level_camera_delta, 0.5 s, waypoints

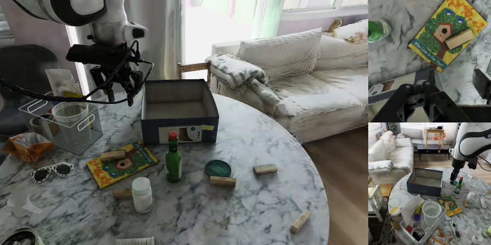R -171 346 585, 1 100 0, -97 1 24, 55. Camera 576, 1 58 81, 100 -2 0

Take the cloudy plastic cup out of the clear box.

R312519578497499492501
